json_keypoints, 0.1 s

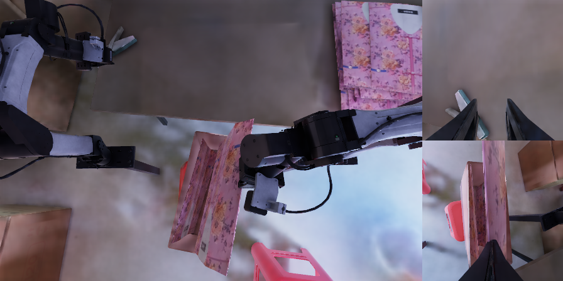R -108 -69 270, -38 46 -80, 26 89 38, 1. L 294 327 185, 26 -55 -79, -93 9 -36, 31. Camera -119 -8 849, 20 2 -98, -1 -100 -3
{"right": {"points": [-61.6, -123.8, 366.5, -110.3, -78.0, 266.3, -104.8, -59.3, 274.4]}, "left": {"points": [263.3, 393.1, 280.4, 270.6, 329.0, 176.0, 318.2, 324.7, 194.6]}}

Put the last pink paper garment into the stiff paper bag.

{"right": {"points": [-47.9, -114.0, 345.6, -98.5, -70.4, 245.4, -93.3, -52.4, 252.6]}, "left": {"points": [263.3, 393.2, 280.3, 270.5, 329.0, 176.0, 318.3, 324.6, 194.7]}}
